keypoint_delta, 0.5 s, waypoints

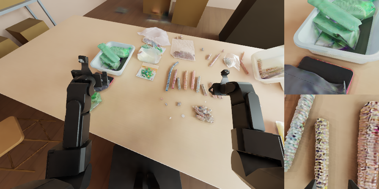R 450 505 327, 3 87 50, 100 0 -6, 29. L -241 365 342, -9 41 91, 99 12 4, 99. Base. Camera 562, 0 86 50, 100 0 0

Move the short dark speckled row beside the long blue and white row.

R484531515496500500505500500 L500500500 B500500500
